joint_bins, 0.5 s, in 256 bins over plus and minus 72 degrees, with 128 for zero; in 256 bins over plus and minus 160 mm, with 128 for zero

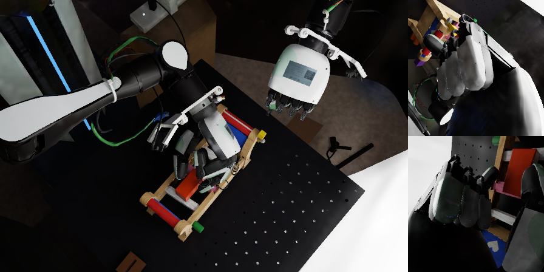R joints -16 -111 73 -77 -84 -21, 450 -21 98, 4 -39 -92, -99 -15 2, 32, tips 38 101 71, 40 43 75, 24 75 5, 40 72 -8, 55 70 -19. L joints -1 -63 98 125 -68 -39, 472 211 170, -40 -5 -92, 35 -93 -10, 33, tips 17 -102 82, 18 -43 83, 14 -73 18, 31 -73 7, 48 -74 -3. Camera 647 -201 913, -28 30 -91, 73 68 0

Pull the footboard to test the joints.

130 162 99 126 166 123 107 128 128 128 128 127 128 128 128 128 128 128 128 128 128 128 128 128 128 128 128 128 102 128 128 128 128 128 128 128 128 128 128 128 128 128 128 128
